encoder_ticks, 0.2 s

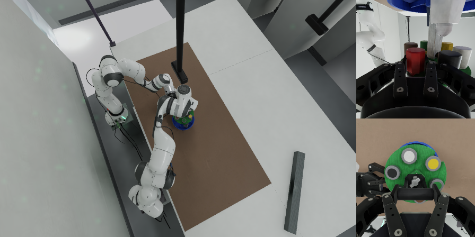R joints 29 21 17 -72 -8 93 50, 495 39 308, 4 0 -100, -7 -100 0, 65. L joints 17 10 -30 -131 -85 95 -40, 457 85 211, -14 -99 -1, 99 -14 0, 35. Camera 273 -331 1453, 13 28 -95, 91 -42 0
2383,2282,2241,1231,1955,3105,2618,65,2246,2165,1712,562,1076,3124,1597,35

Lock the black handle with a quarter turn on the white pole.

2380,2299,2243,1259,1968,3075,2623,25,2246,2173,1713,569,1073,3131,1598,0
